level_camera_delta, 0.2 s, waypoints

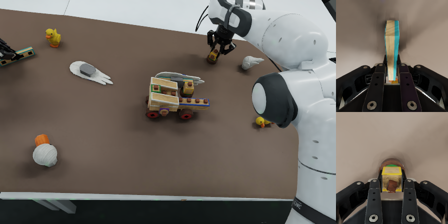R 330 670 758, -1 100 0, 79 0 -61, 32. L -479 689 630, 38 87 32, -64 0 77, 16. Camera 714, 14 84 53, 99 -16 0

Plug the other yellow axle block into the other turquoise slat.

R500495498500500500468 L500495499500500500484
